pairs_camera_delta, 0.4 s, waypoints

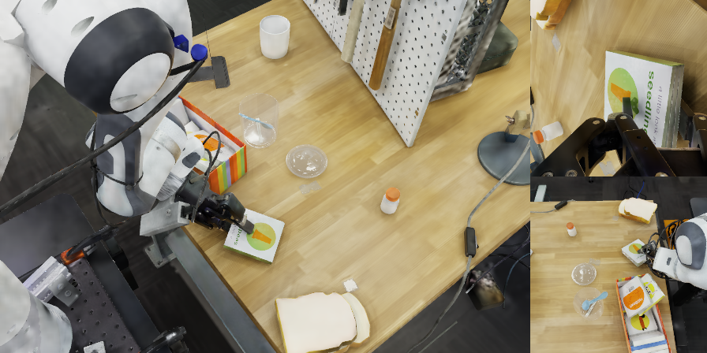R -50 105 1054, 69 57 44, -65 23 72, 42. Camera 944, 0 -58 -81

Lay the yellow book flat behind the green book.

position x=-127 y=-113 z=-39 rotation rx=-20.3 ry=-4.0 rz=-15.9 grip=+1
